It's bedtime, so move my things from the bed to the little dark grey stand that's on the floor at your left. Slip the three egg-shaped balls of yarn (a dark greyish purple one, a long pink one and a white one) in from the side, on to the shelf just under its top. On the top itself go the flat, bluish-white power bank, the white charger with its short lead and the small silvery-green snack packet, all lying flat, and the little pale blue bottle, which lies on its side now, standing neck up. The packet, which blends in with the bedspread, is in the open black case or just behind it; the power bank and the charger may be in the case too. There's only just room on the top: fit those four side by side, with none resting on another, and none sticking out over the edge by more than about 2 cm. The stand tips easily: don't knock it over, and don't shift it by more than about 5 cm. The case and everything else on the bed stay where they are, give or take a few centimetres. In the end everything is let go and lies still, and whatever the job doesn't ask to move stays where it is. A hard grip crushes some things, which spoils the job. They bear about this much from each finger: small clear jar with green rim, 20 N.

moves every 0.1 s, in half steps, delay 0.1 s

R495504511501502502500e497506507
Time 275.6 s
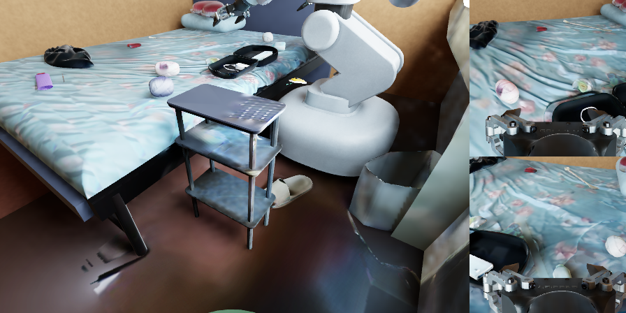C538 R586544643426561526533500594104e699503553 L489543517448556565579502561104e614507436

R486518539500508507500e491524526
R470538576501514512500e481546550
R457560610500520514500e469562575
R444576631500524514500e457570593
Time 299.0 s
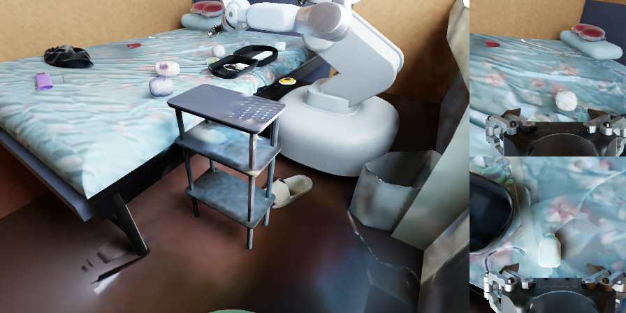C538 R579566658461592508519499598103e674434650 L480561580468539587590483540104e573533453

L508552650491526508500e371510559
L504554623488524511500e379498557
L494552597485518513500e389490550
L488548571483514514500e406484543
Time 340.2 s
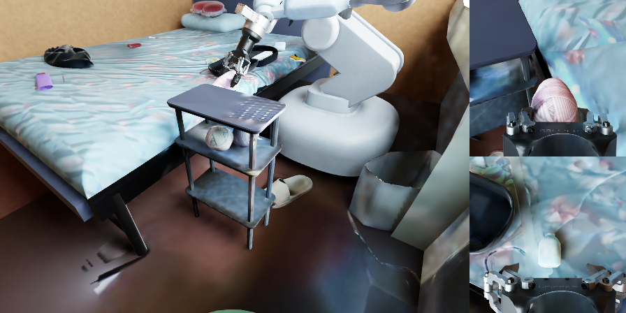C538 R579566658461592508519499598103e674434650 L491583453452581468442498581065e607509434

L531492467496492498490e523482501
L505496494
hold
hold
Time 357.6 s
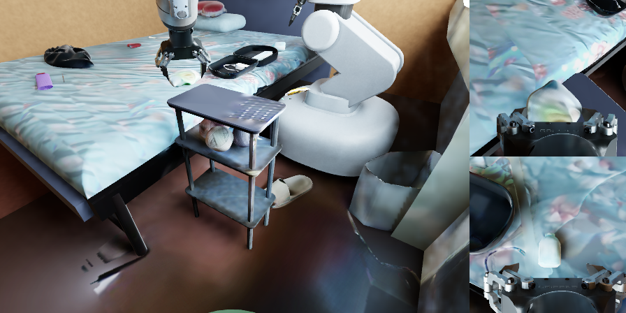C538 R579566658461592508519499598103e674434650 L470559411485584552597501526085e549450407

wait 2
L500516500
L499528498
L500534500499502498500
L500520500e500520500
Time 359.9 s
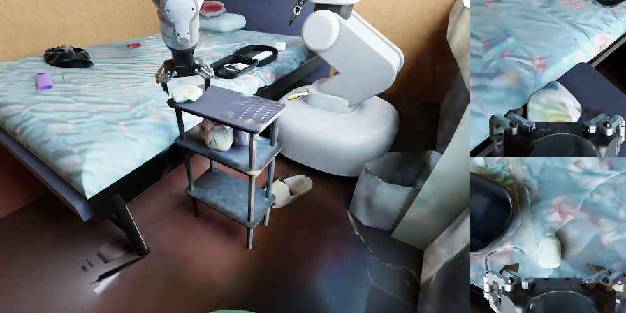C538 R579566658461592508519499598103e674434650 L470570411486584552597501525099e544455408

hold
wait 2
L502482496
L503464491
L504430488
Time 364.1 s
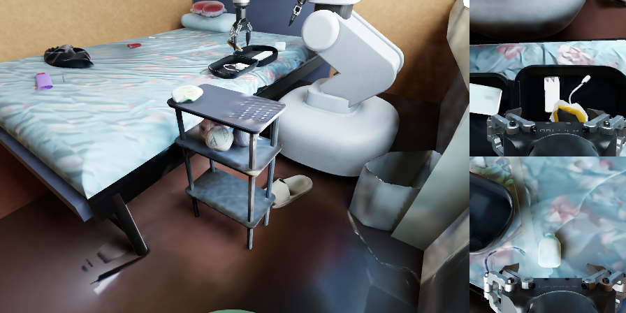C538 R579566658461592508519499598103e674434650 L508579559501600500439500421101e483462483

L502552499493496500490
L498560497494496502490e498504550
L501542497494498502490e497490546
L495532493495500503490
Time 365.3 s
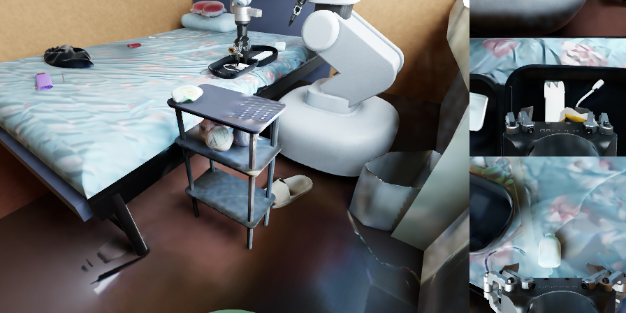C538 R579566658461592508519499598103e674434650 L508597558500600495441496420066e483464498

L499514498e502486528
L493512497
L493508497
L497504499
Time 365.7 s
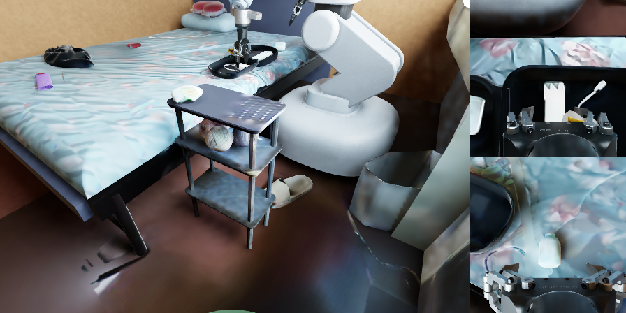C538 R579566658461592508519499598103e674434650 L508600558500600495440496420065e483463501

hold
hold
L498500501498500501492
L500500500498500501492
L500500500500500500484
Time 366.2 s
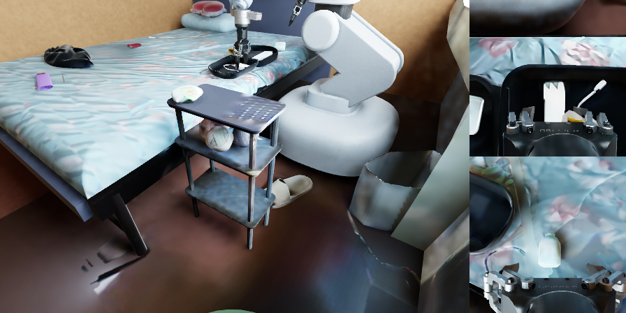C538 R579566658461592508519499598103e674434650 L508600558499600495440496420061e483463501

L499500498500500500484
L499500498500500500484
L500500500500500500484
L500500500500500500484
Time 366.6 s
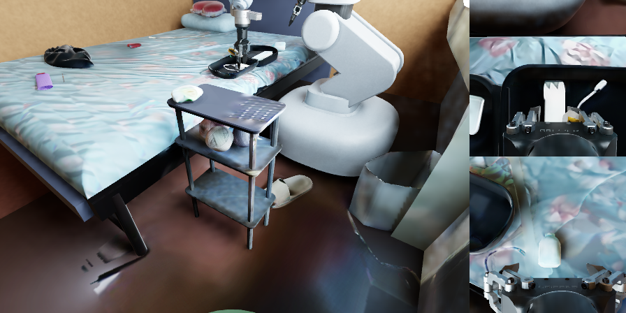C538 R579566658461592508519499598103e674434650 L508600558499600495440496420041e483463501

L500500500500500500484
L500500500500500500484
L500500500500500500484
L500500500500500500492
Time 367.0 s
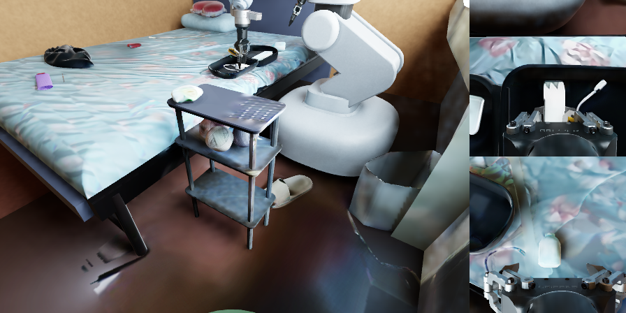C538 R579566658461592508519499598103e674434650 L508600558499600495440496420031e483463501

L500500500500500500492
L500486500500500500492
L500472500
L501440502
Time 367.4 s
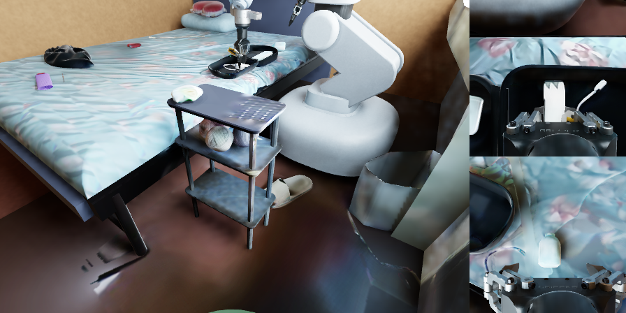C538 R579566658461592508519499598103e674434650 L508599557499600495441495420031e483461500

L502418506
L501406509
L501406509
L502428506
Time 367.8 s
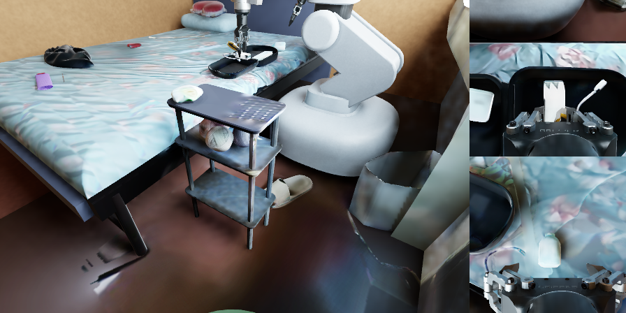C538 R579566658461592508519499598103e674434650 L508584557499600494441495420031e483453496

L500450507
L502476503
L501490504
hold
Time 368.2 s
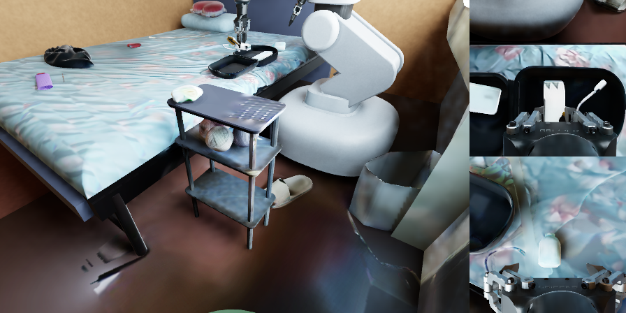C538 R579566658461592508519499598103e674434650 L508575558499600495441495420031e483448493

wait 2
L497496499e499500496
L487496492500494500490e499500481
L470494482502488499490e500502461
L455490470502482499490e503506440
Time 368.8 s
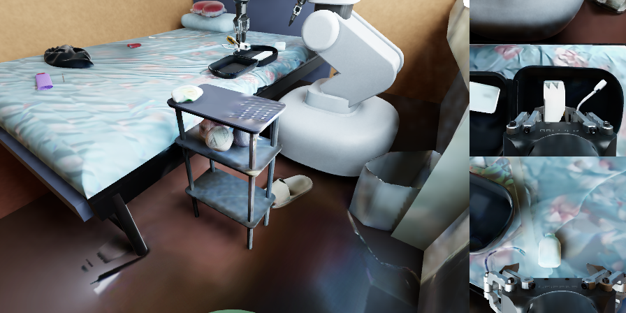C538 R579566658461592508519499598103e674434650 L507575557500600495442496418031e483448490

L440488459502476499490e505508422
L431486448503470498490e512510407
L422484432503466498490e519510393
L415482415503462498490e531512382
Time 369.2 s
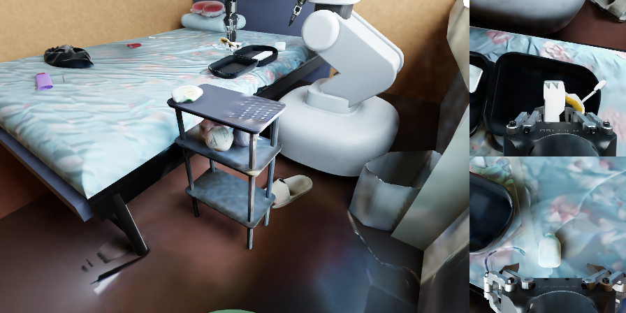C538 R579566658461592508519499598103e674434650 L495572547502600497457498410031e485449474

L414482399503460498490e542512374
L416482381502456499490e556514369
L421480363503454501490e570514369
L429478347504454499490e586512368
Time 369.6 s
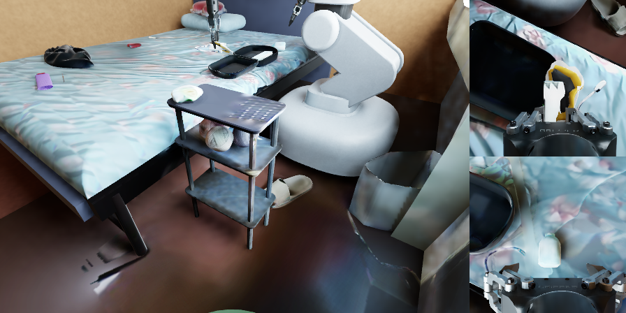C538 R579566658461592508519499598103e674434650 L479568525504600499485500401031e494452449

L440478330503452501490e601512375
L452478324501450502490e611512385
L471478313500450500490e621510397
L490478308500452500490e631506408
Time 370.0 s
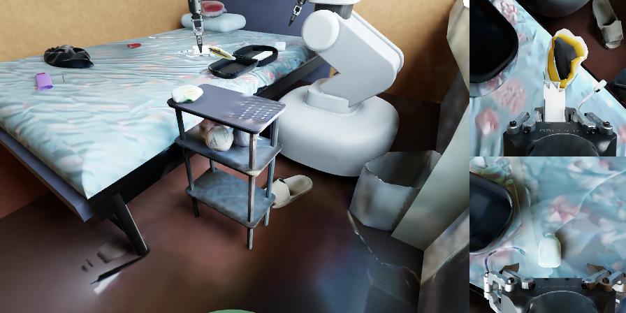C538 R579566658461592508519499598103e674434650 L469563491503600502519501402031e515454424

L506478304500452500490e638506422
L524478312501452502490e640508435
L538476319499454503490e639504451
L550476330498458501490e633502464
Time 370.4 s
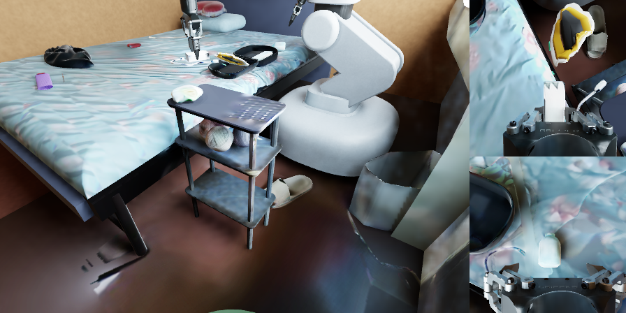C538 R579566658461592508519499598103e674434650 L472559453502600503550501413031e543456409

L562478343498462501490e625502477
L565480358498466501490e615500487
L567480379498470501490e601498496
L562482399498472501490e586498502
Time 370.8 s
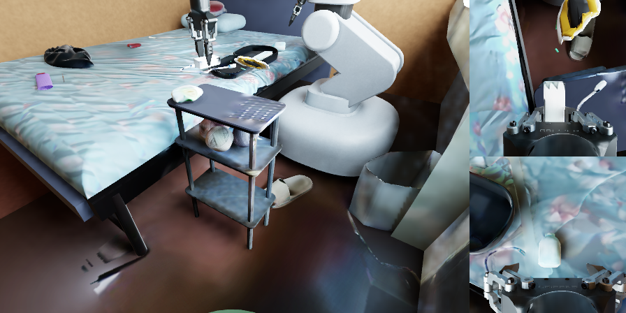C538 R579566658461592508519499598103e674434650 L485555423501600502570501429031e567456404

L552486421498478501490e568498504
L539490444498484501490e548500503
L525494466498490501490e528500502
L510496486e510500500
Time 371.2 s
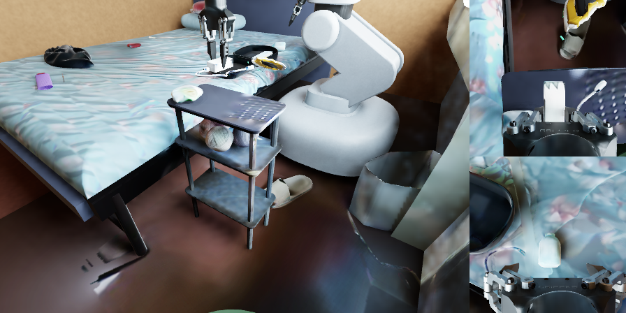C538 R579566658461592508519499598103e674434650 L494552409500600501579501439031e580456405

L502498496
hold
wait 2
L499520498
L501542497499500498490
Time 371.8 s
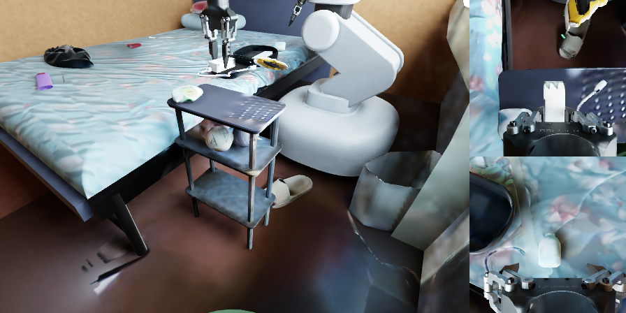C538 R579566658461592508519499598103e674434650 L495552408499600501580501440031e581455405

L503554501e473478496
L500550500e472472498
L507542493
L507534495
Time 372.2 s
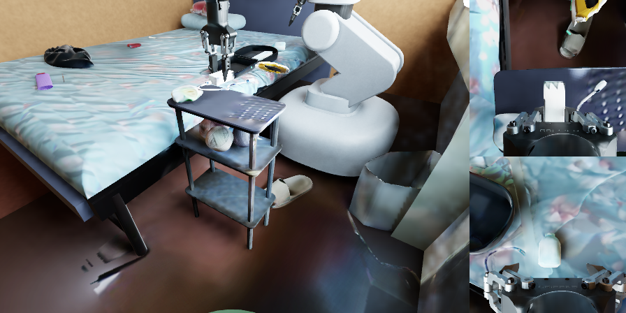C538 R579566658461592508519499598103e674434650 L495561408500600501580501440031e578453404

L502520499
L500516500
L499518498
L499518498
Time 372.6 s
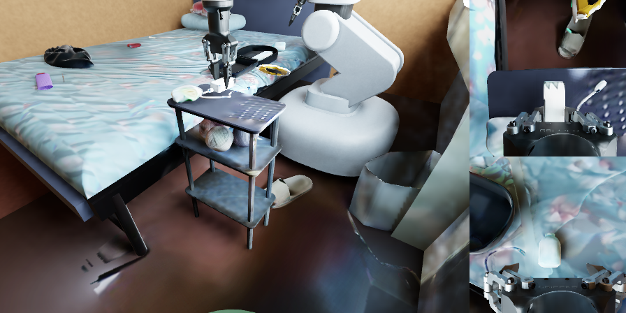C538 R579566658461592508519499598103e674434650 L495565408500600501580500440031e577454404

L499516498
L497514499e487492499
L500514500e487492499
L502514499
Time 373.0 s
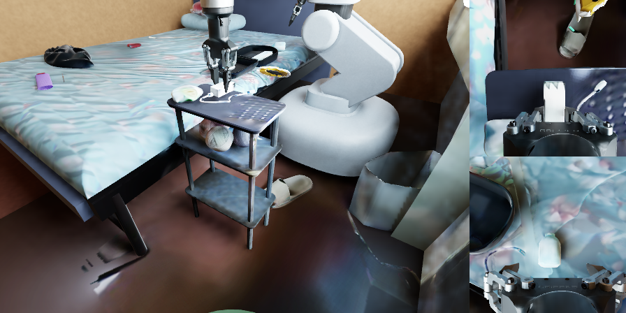C538 R579566658461592508519499598103e674434650 L495568408500600501580501440031e575454404

L502512496
L499506498
hold
hold
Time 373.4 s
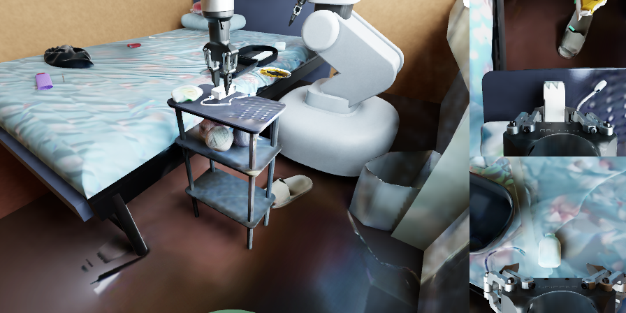C538 R579566658461592508519499598103e674434650 L495570408500600501580500440031e575453404

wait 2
L500500500500502500518
L500500500500502500518
L500500500500500500514
L500500500500500500505
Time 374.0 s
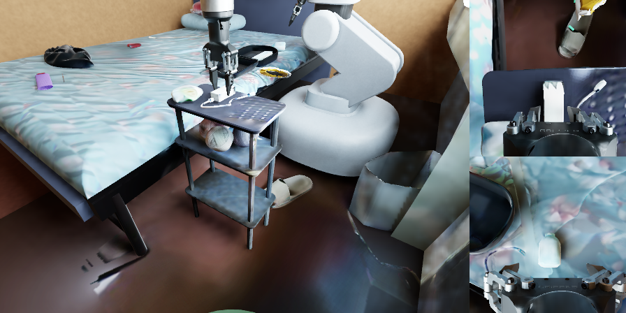C538 R579566658461592508519499598103e674434650 L495570408500600501580500440045e574453404

hold
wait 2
L500482500
L500462500
L497428499500500500540
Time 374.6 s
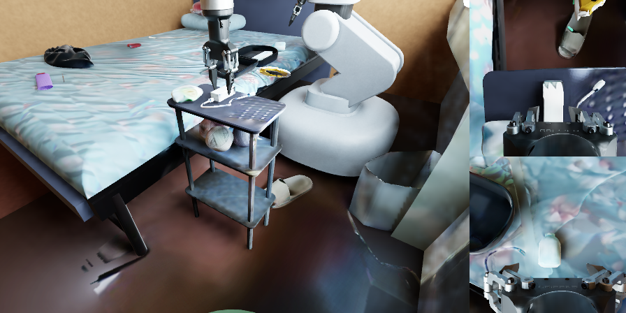C538 R579566658461592508519499598103e674434650 L495568408501600501580500440048e575453404

L500404500500500500540
L494416499499500503540
L497440499498500501526
L500470500500502500515
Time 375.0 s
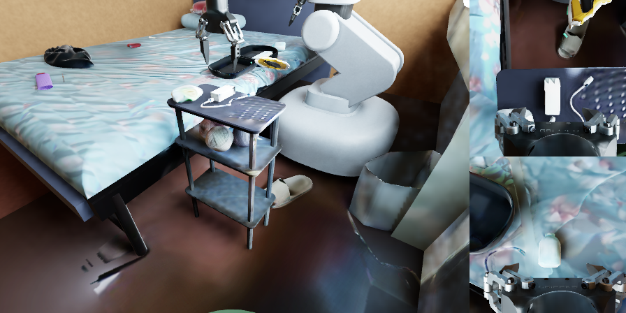C538 R579566658461592508519499598103e674434650 L495552408501600501580500440093e579449405

L500490500500502500506
hold
hold
hold
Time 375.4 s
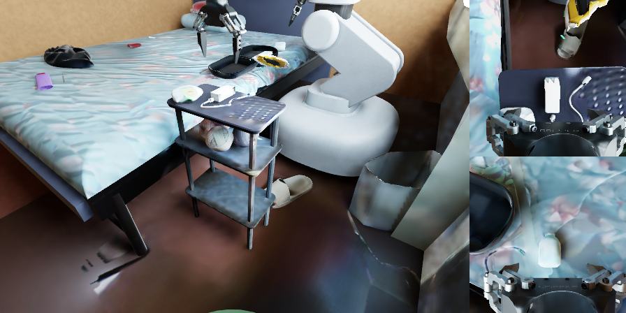C538 R579566658461592508519499598103e674434650 L495550408501600501579500439102e579448405

L496500505e497500499
L483504524503500501500e482502498
L464510554508502502500e462502497
L447516582513504501500e442504496
L437522606514506500500e421506498
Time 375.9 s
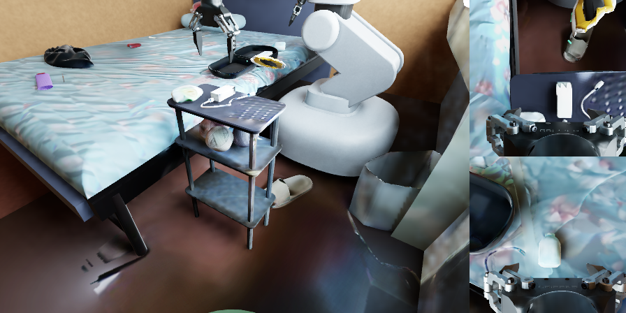C538 R579566658461592508519499598103e674434650 L490551416500600505579503439103e573449404

L430526631516508499500e405508502
L428528654518508498500e390510510
L433528675519508496500e380510519
L444530691518508495500e372512532
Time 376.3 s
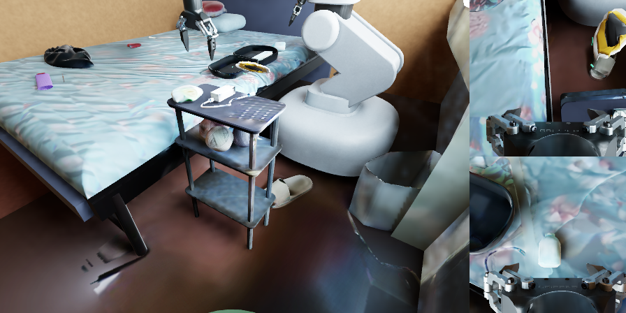C538 R579566658461592508519499598103e674434650 L475556444501598517576510436103e554450406

L457532706519508492500e365514544
L474532717518508488500e361518559
L492532719515508487500e362520575
L512532722513508487500e367520589
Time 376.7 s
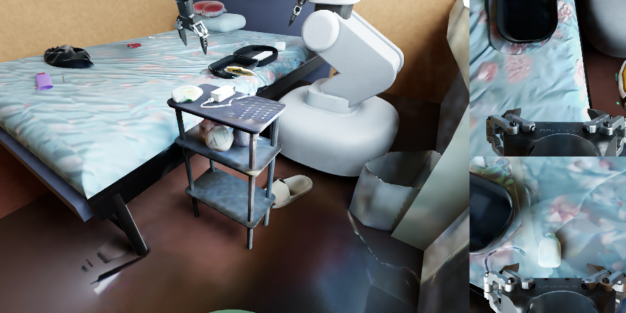C538 R579566658461592508519499598103e674434650 L468562488509595531574514435103e527453416

L535532721510508483500e374524603
L554530713506510484500e383520616
L568528701501510484500e396522625
L587530687499508484500e411522632
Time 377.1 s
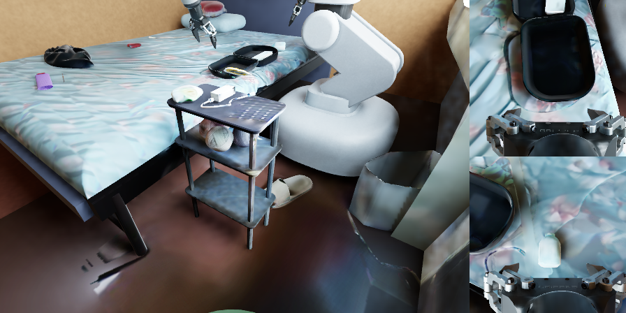C538 R579566658461592508519499598103e674434650 L476567533521591536573510432103e502458437

L599530670497508485500e426520633
L608530647495510486500e441520633
L610526628494510487500e456518630
L611526608490508490500e468518624
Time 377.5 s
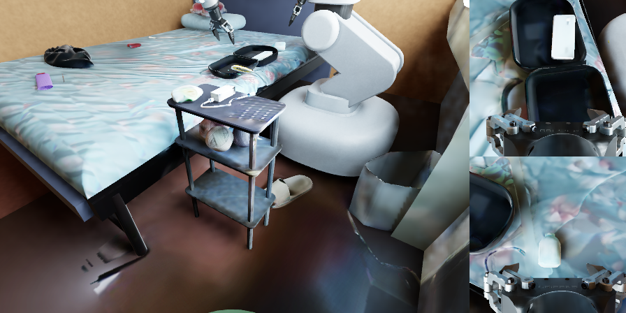C538 R579566658461592508519499598103e674434650 L496572566533589533569501428103e488462464

L605524590490508492500e479516614
L599520573491508494500e487512601
L586518555492508496500e494510587
L570514539493506497500e499508569
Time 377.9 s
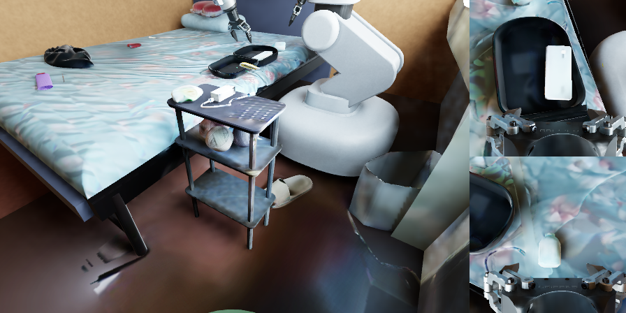C538 R579566658461592508519499598103e674434650 L517576584539588525565493425103e483465486

L550510527494504499500e501506550
L529506514e500504529
L511504505e501502512
hold
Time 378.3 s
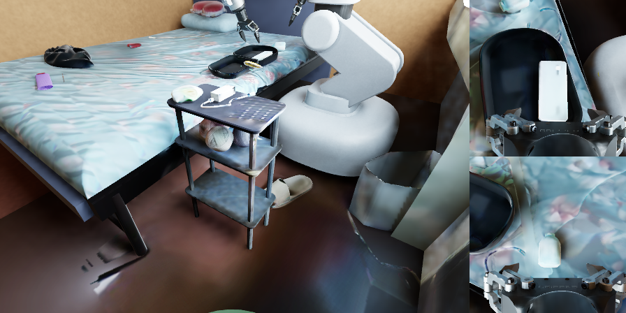C538 R579566658461592508519499598103e674434650 L526578589541589522563490423103e483466495

hold
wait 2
L509514503500502500492
L517528508502502499492
L525546512503500498484
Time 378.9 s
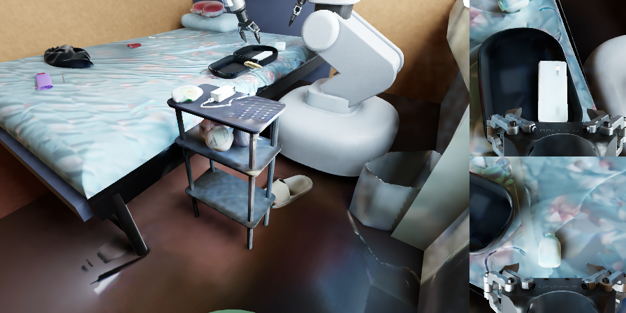C538 R579566658461592508519499598103e674434650 L528580590541589522563490423099e483466496

L524552510503500498484e504508538
L519536506502502499484e502490538
L507530503499502503487
L506528508501500502492
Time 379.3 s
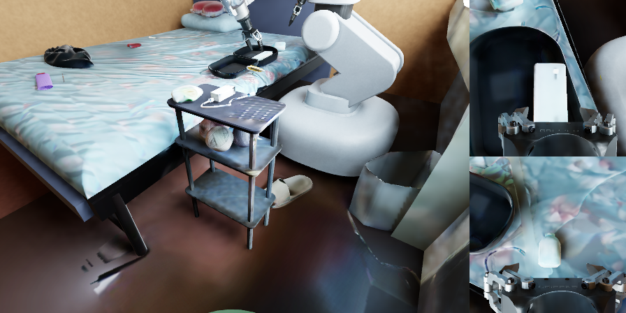C538 R579566658461592508519499598103e674434650 L532588592542588523563491423080e484469502

L513530505
L511526505e504492534
L503516505e502480535
L497514502
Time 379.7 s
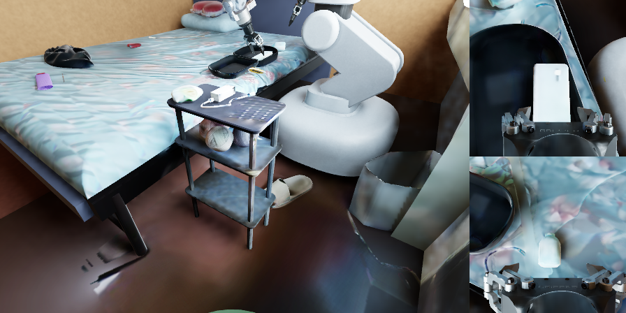C538 R579566658461592508519499598103e674434650 L535593593543587524563490423074e485470506

L498512504
L505512504
L504512502e504488524
L502512503e505484528
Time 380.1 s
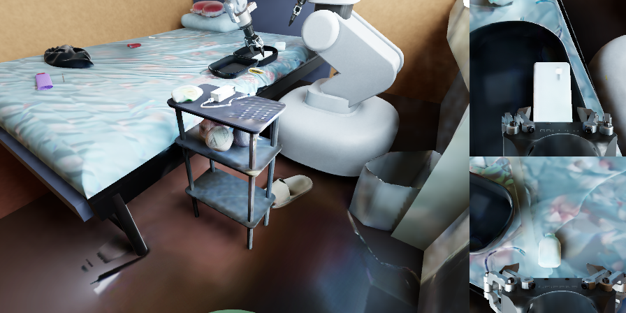C538 R579566658461592508519499598103e674434650 L536595593542588523563491423074e486469509

L498512501
L497506502
hold
Le501492509
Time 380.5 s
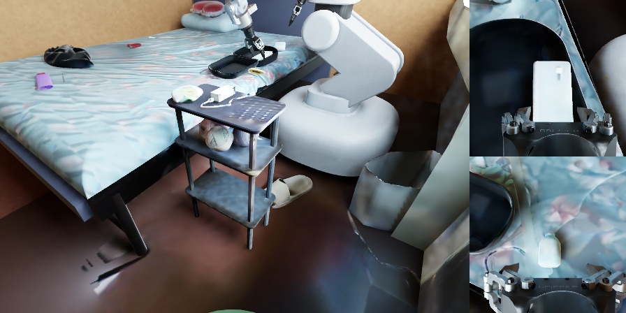C538 R579566658461592508519499598103e674434650 L536597594542588523562491422074e486468513

Le501492509
hold
hold
hold
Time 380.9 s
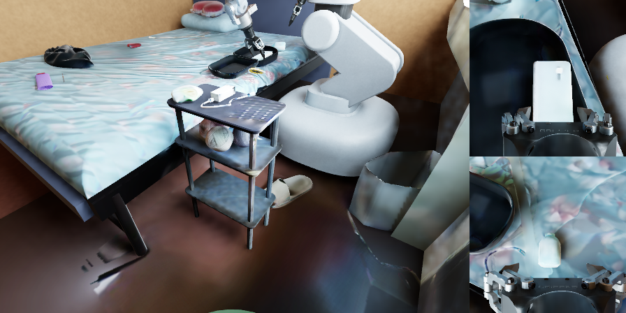C538 R579566658461592508519499598103e674434650 L536597594542588523562491422074e486467514

hold
L500500500500498500492
L500500500500498500492
L502502499500500500484
L502500499500500500484
L502500499500500500484
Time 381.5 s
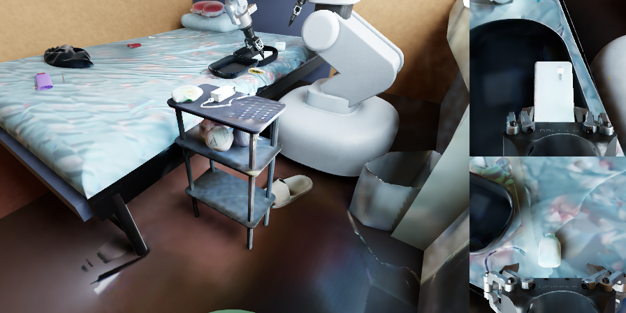C538 R579566658461592508519499598103e674434650 L536597594542588524563491423063e486467514

L502500499499500498484
L502500499499500498492
L500500500500500500492
L501482502500500500492
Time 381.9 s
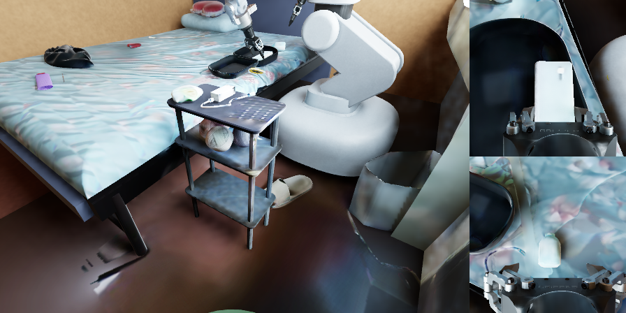C538 R579566658461592508519499598103e674434650 L536597594542588523563491423062e486466513

L501462502
L499426503
L499400506
L500410507e493436483
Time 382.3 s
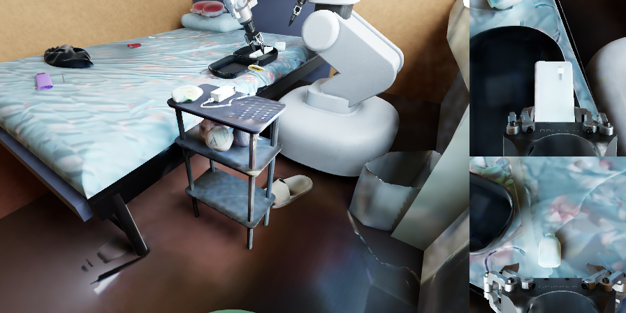C538 R579566658461592508519499598103e674434650 L536588593542588523563490423062e485461511

L503432508
L502468499
L502488499
hold
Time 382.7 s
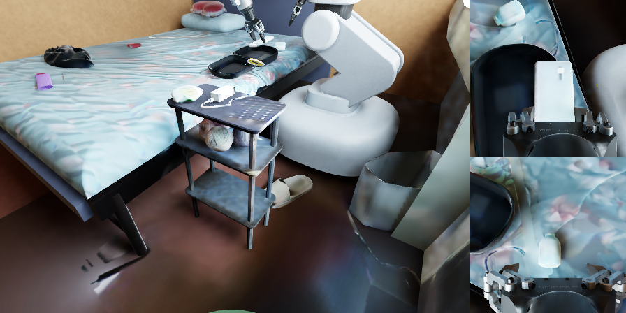C538 R579566658461592508519499598103e674434650 L536577594542588523563491423062e484453509

hold
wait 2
L497496502502498499490e499500496
L488494501503492498490e496502481
L476490500504482495490e493506461
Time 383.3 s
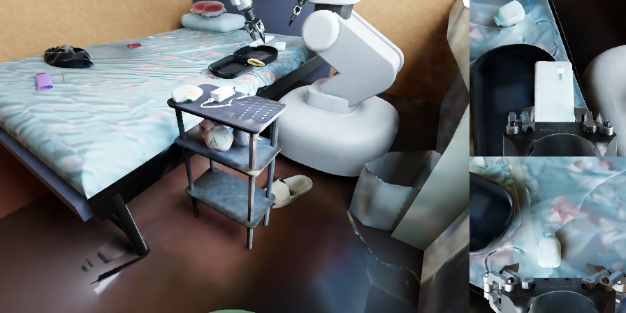C538 R579566658461592508519499598103e674434650 L536577594542588524564491424062e484453507

L463486499504472492490e493510440
L449482493506462491490e492514421
L435478486508456490490e495514401
L423476476508450490490e502514387
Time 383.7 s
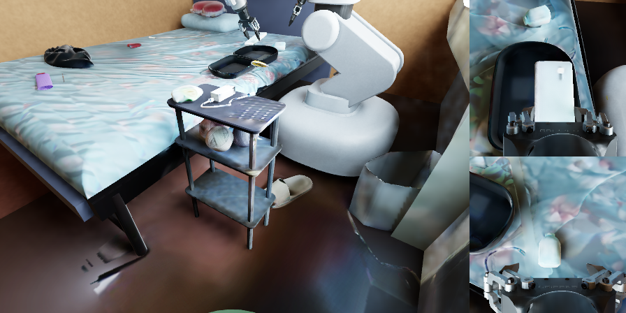C538 R579566658461592508519499598103e674434650 L527574594540584537579489439062e483455494

L406474465508444490490e511514374
L394472449508438490490e523514363
L385474431506434491490e537512356
L382474409503432491490e550508354
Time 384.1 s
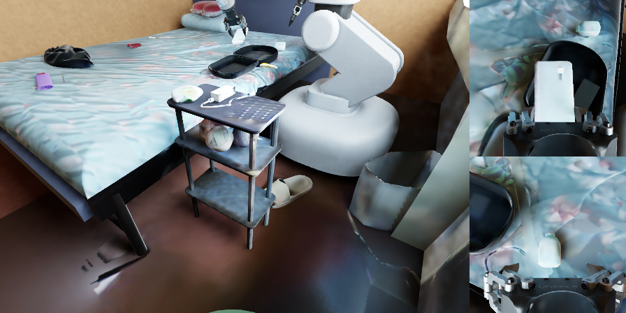C538 R579566658461592508519499598103e674434650 L505568586525580555596486477062e486457468

L380474388502430492490e566504353
L381474366500430493490e583498356
L392476346498430494490e596492364
L402476329497430495490e610486374
